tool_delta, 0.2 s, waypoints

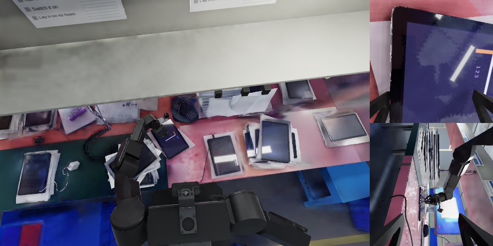R 138 1197 13, -93 -1 36, 0 -100 0, 66. L -172 1238 438, 30 95 -1, 63 -21 -75, 98. Camera 1262, -1 93 37, 100 1 0

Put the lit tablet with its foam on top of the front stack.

R500500500500500500501 L510517505498500504499
